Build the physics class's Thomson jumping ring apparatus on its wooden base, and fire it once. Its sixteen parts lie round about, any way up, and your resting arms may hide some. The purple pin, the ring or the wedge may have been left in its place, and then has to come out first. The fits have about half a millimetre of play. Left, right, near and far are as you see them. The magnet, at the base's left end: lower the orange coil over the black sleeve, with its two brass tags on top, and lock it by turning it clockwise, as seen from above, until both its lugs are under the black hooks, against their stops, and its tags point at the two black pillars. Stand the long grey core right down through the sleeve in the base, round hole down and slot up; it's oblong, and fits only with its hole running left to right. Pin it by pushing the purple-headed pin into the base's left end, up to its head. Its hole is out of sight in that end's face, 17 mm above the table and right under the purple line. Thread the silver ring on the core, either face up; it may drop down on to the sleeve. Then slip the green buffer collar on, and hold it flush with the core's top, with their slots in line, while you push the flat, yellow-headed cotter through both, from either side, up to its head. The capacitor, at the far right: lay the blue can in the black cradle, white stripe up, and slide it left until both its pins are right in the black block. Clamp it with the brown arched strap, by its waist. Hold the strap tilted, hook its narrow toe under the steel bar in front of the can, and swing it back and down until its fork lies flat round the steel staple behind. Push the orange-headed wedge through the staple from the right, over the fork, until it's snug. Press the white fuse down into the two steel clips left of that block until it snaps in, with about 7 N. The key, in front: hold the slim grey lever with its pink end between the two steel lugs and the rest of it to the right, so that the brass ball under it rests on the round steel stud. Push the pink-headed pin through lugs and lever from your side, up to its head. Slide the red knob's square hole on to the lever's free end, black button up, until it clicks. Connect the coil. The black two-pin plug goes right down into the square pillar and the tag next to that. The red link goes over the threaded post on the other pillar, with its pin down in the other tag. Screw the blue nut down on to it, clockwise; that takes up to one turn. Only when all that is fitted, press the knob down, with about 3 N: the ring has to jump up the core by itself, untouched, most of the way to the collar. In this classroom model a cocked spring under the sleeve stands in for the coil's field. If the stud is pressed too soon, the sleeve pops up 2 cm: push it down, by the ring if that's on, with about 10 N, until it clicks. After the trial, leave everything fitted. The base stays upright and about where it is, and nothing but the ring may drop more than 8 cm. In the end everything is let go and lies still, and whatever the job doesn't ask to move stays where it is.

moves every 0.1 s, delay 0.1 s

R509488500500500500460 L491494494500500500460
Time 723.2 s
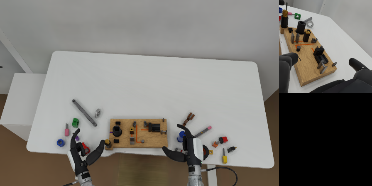C563 R532762330430532563551461577086e546739236 L437763331539499592409486538090e444751232

R519476499500500500460 L482488489500500500460
R522472500500500501479 L478484488501500500474
R524469500501501501494 L475481488501499500489
R526467500 L473481486
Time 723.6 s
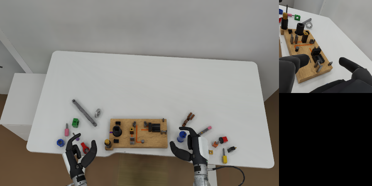C563 R538755330429532563550461577052e549735235 L432760327540500592409486539050e441749229

R527466500 L472480485
R528465500 L472479486
R529465500 L471479486
R529465500 L471480486
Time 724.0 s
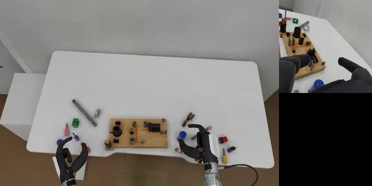C563 R547743329429532563551461577051e554729234 L423754321540500592409487540050e437744224

R528465500 L474482487
R527467500 L478484489
R525470500 L481485491502499502500
R523475500 L484487493502499502500
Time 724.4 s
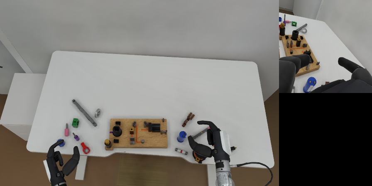C563 R554733329429532562550462577051e558725234 L417750318540500592409488540050e434741221

R518483500 L487490495
R516485500 L490493497
R515486499 L492495498
R515486499 L493496498
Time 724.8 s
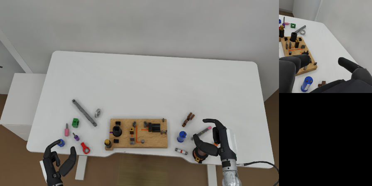C563 R557730329429531563551462577051e559723234 L416748317540498592409487540050e433740221

R514487500 L493497498
R514487500 L493496498
R514487500 L495497499
R513487500 L497499499
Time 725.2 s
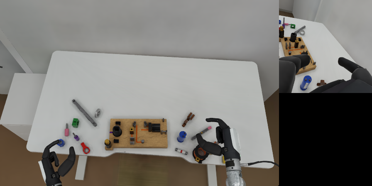C563 R559727328429531563551462577051e560721235 L415748317539499592409486539050e433740221

R513488500
R511490500
R509492500
R508493500
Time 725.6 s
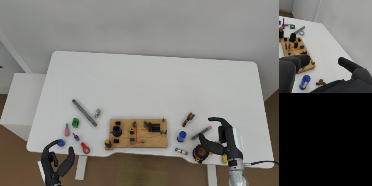C563 R560726328429531563551462577051e560721235 L414747317539498592409485538050e433740221

R508494500
R508494500
R507494500
R505495500
R503497500
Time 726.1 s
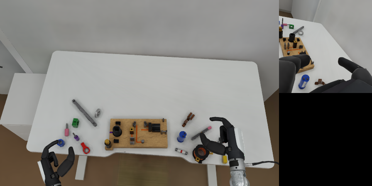C563 R562724328430531564552461576051e560720235 L414748317539499592409485538050e433740221

R502498500
hold
hold
hold
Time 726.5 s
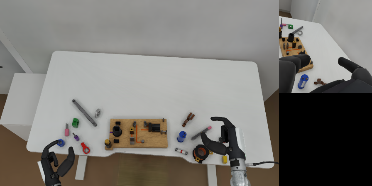C563 R562724328430531564552461576051e561720236 L414748317539499592409485538050e433740221

hold
R501508499499496493500
R501516497498492485500
R501522497497490480540
R499525496497489479540
R499525496497489479527
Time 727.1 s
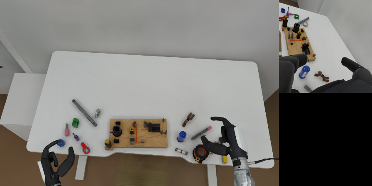C563 R563729328431546556536455581078e562720238 L414748317539499592409485538050e433740221

R499526495497489479513
R499526495496489479507
R498525496496489480500
R498525496496489480500
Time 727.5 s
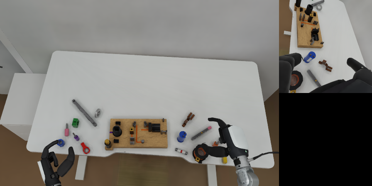C563 R564736326439564546514451586087e563720242 L414748317539499592409485538050e433740221

R498525495497489480500
R498525495497489480500
R498525496497489480500
R498524497497489480500
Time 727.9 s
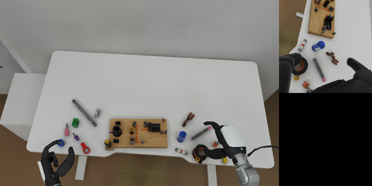C563 R564744325451580536491455589087e564719246 L414748317539498592409485538050e433740221

R498524496496488480500
R499524496496488480500
R499524496497489480500
R499525496497489480500
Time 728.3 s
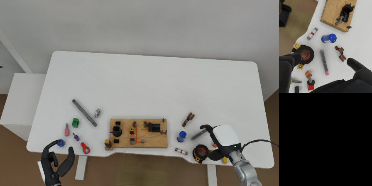C563 R564753323471592525466465588087e565718249 L414748317539498592409485538050e433740221

R498523496497489479500
R497522497497488479500
R497522498498488480500
R498523497497489480500
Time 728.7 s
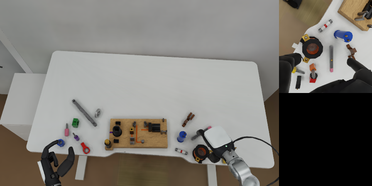C563 R564760322492598518447480583087e565718249 L414748317539498592409485538050e433740221

R498523497497489480500
R497522498498489480500
R498523497498489480500
R498515499498492487500
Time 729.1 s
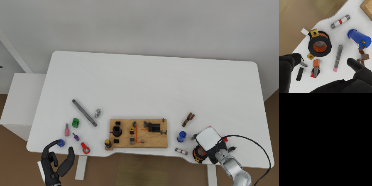C563 R564767320514598515434497575087e564719250 L414748317539498592409485538050e433740221

R498513500499494491500
R498514500499496494500
R498513501500496495500
R498512501499497495500
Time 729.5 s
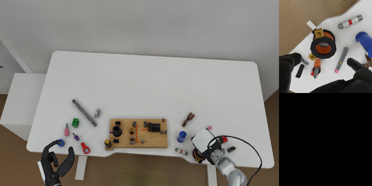C563 R565771320520597515431503573087e564721250 L414748317539498592409485538050e433740221

R497510501499498497500
R497509502
R498509502
R498509503
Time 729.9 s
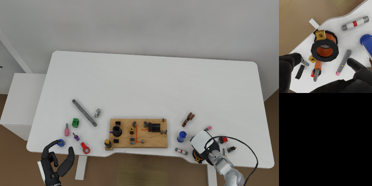C563 R565775320523596514431506572087e563722250 L414748317539499592409485538050e433740221

R497506502
R497504502
R496501502
R496502501
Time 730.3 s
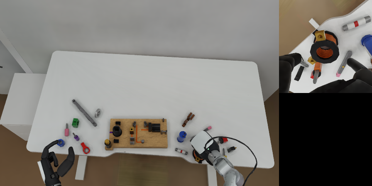C563 R565775320523596514431506572087e563722250 L414748317539499592409485538050e433740221

R496501502
R496501502
R497501501
hold
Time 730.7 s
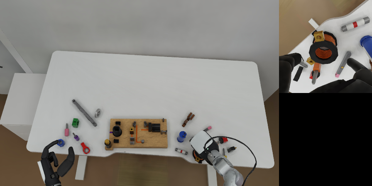C563 R565776320523596514430506572087e563722251 L414748317539499592409485538050e433740221

hold
hold
R499507498499499501500
R499514495
R500519493497499501500
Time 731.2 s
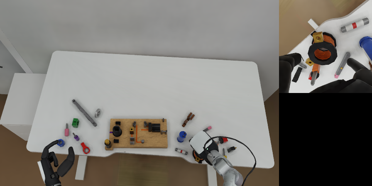C563 R564779320521597514430505571088e563723251 L414748317539499592409485538050e433740221

R501520492496499501500
R503519494497500500500
R502517496
R502512499
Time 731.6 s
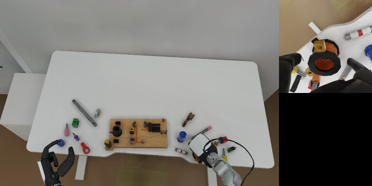C563 R564784318520597511429507570088e562724252 L414748317539499592409485538050e433740221

R503508500
R502505500
R501503499
R500501499499500500460
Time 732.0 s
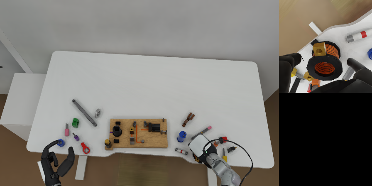C563 R565786318521597511429507570080e562725252 L414748317539499592409486538050e433740221

R500501499500500501460
R500501499500500501460
R500501499499500500460
R500501499499500500460
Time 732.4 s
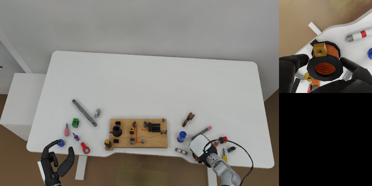C563 R565786319520597512430506571057e562725253 L414748317539499592409486538050e433740221

R500500499499500500460
hold
hold
R499498499
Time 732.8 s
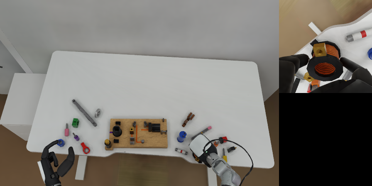C563 R565786319520597511430507571057e562725253 L414748317539499592409486538050e433740221

R500495499
R500490500
R500485501
R500481503
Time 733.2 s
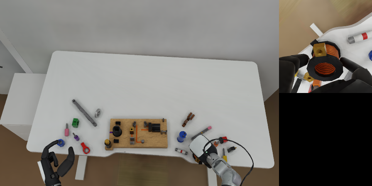C563 R565784317521597508429509570057e562724252 L414748317539499592409486538050e433740221

R500478505
R499484505
R499490505
R500494504
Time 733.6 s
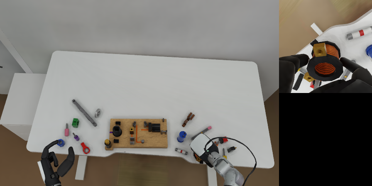C563 R565780317521597509429508570057e563722252 L414748317539499592409486538050e433740221

R501495504
R501495504
R501495504
R501496504
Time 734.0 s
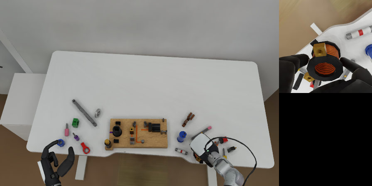C563 R565780318520597510429508570057e563722252 L414748317539499592409486538050e433740221

R500497503
R500499502
R500499501
hold
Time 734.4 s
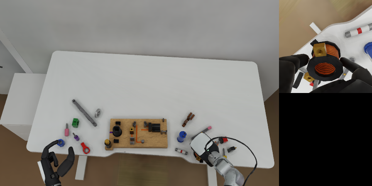C563 R565779318520597510430507571057e563722251 L414748317539499592409486538050e433740221

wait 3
R488497493500497500490
R475495486500494500490
R467492483501493500490
R462490490502493500490
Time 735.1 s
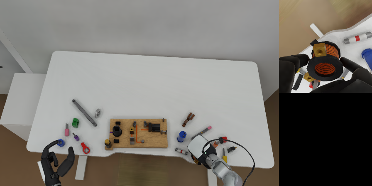C563 R559778314520597511426508567057e563722247 L414748317539498592409486538050e433740221

R460488495502492500490
R459489497501492500490
R458491497500492500490
R457493498500492500490
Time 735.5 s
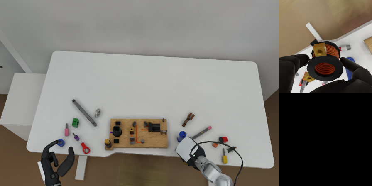C563 R544773314519597516420507559057e562724245 L414748317539498592409486538050e433740221

R456494498499491501490
R456495499499491501490
R456496500499491501490
R456496500499491500490
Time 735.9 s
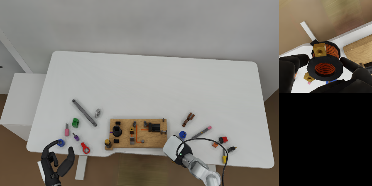C563 R531770315517597519414505551057e561727249 L414748317539498592409486538050e433740221

R457497501498491500490
R457497502498491500490
R458498502498492500490
R458498502498491500490
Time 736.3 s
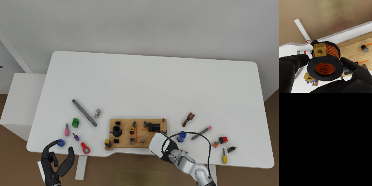C563 R517767319515597521410505543057e558730259 L414748317539498592409486538050e433740221

R458498504498491499490
R459498505498491499490
R461499507497492499490
R462499508498492499490
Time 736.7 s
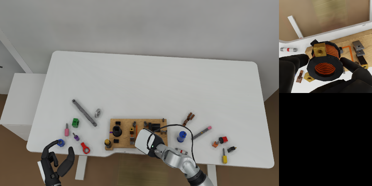C563 R502764323512597523406504533057e552733270 L414748317539498592409486538050e433740221

R462499509498492498490
R462499511499491498490
R463499514499492498490
R465499515499492498490
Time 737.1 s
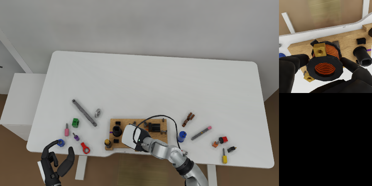C563 R487761329509597522403504523057e542731283 L414748317539498592409486538050e433740221

R465499517500492498490
R465498519500492498490
R466498521500492498490
R479501513500494497490
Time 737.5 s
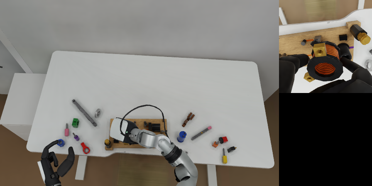C563 R476759335507597523401503516057e535727291 L414748317539498592409486538050e433740221

R483502513501495497490
R482500515501495498490
R481497517502495498490
R484499513501495498490
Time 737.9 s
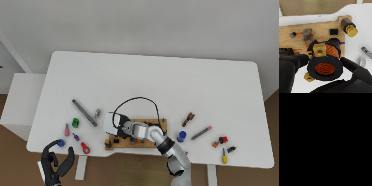C563 R470759341506597522401504511057e528722296 L414748317539498592409486538050e433740221

R489505510501496498490
R492508507501497498490
R494508505502497498490
R494505503502497498490
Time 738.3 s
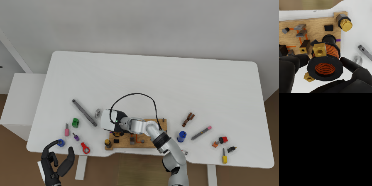C563 R468762344506598521401504511057e525719298 L414748317539498592409486538050e433740221

R494504501502497498490
R495505500502497498490
R495505500503497498490
R495505499503497498490
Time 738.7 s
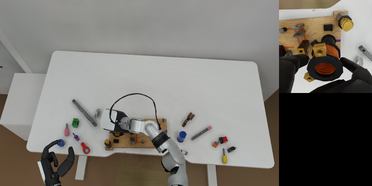C563 R468763345506597522401504510057e524719298 L414748317539498592409486538050e433740221

R496503498502497498490
R496501499502498498490
R495500499502498498490
R496499499502498498490
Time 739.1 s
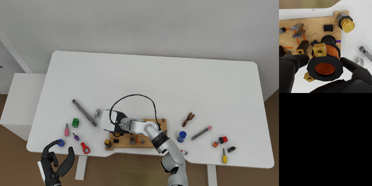C563 R468764345506597522401504510057e524720298 L414748317539498592409486538050e433740221

R496499498502497498490
R496499498502497498490
R497499499501498498490
R498498500
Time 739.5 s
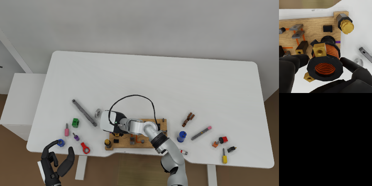C563 R467765344507597523401505509057e523720298 L414748317539498592409486538050e433740221

hold
hold
hold
R498500499500501501490
R497501498500502503490
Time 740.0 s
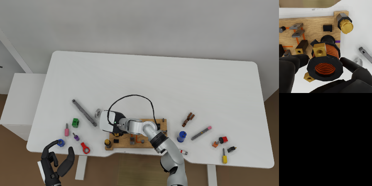C563 R467764344508597523401506508057e523720298 L414748317539498592409486538050e433740221

R498501499501502503490
hold
R501500502
R501502502
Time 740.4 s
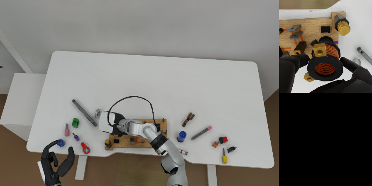C563 R466765344506597524400504509057e524721297 L414748317539498592409486538050e433740221

R501504501
R501505501
R501507500
R501508500
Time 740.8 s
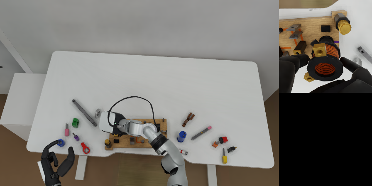C563 R467766344506597524401504510057e524721297 L414748317539498592409486538050e433740221

R500509500
R500509500
R500508500
R501509500
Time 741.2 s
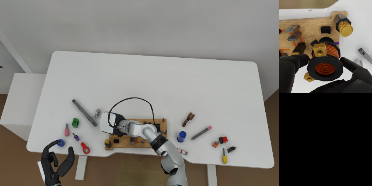C563 R467768344506597524401504510057e523722297 L414748317539498592409486538049e433740221

R500510499
R500509499
R500509500
R500500500
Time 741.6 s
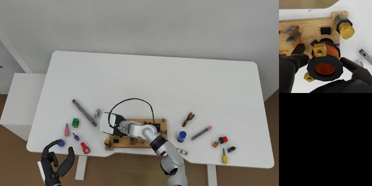C563 R467769344506597524400504509057e523722297 L414748317539498592409486538049e433740221

R500500500500500500490
hold
hold
hold
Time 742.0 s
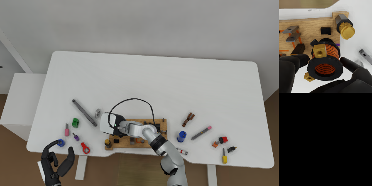C563 R467769344506597524400504509057e523722297 L414748317539498592409486538049e433740221

hold
R501503499
R502505498499500499490
R502505498
R504506498499500498490
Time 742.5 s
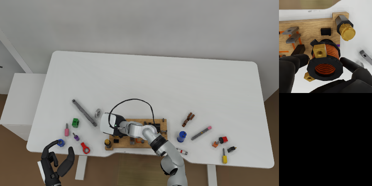C563 R467770343506597524401504509057e523723297 L414748317539498592409486538049e433740221

R505507498
R505507498499500498490
R505507498
R505508498
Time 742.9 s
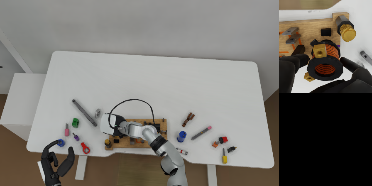C563 R467771344506597524401504509057e523723296 L414748317539498592409486538049e433740221

R505508498
R505508498
R504509498
R504509498
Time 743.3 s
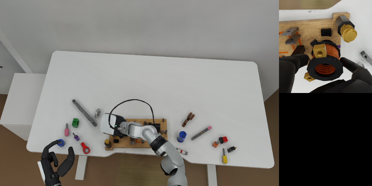C563 R467772344506597524401504509057e523723296 L414748317539498592409486538049e433740221

R505509497
R505509497
R503505498
R501502499499500499490
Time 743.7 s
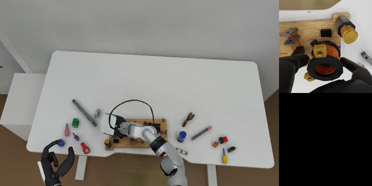C563 R467772344506597524401504510057e523723296 L414748317539498592409486538049e433740221

R501502499
R500499500500500500490
R498496501501499501490
R498496501
